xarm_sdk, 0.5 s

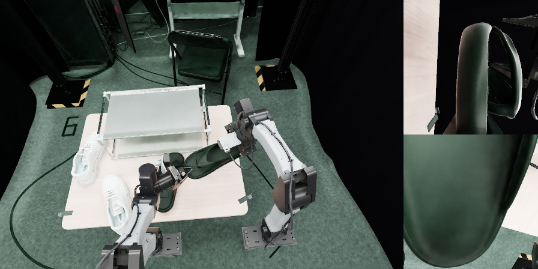R 348 -130 174, 18 16 -97, 89 41 23, 97. L 251 72 156, 46 -86 -24, 6 -24 97, 15. Camera -89 42 995, 51 -3 -86, -8 -100 -1
right.set_servo_cartesian([348.0, -130.0, 173.8, 166.9, -3.9, 115.5])
right.set_gripper_position(841)
left.set_servo_cartesian([250.5, 72.2, 155.6, 103.7, -3.5, 27.2])
left.set_gripper_position(127)

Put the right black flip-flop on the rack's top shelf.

right.set_servo_cartesian([299.7, -120.2, 241.9, 122.3, -3.8, 127.8])
right.set_gripper_position(850)
left.set_servo_cartesian([251.2, 72.2, 157.3, 103.3, -4.0, 27.2])
left.set_gripper_position(0)
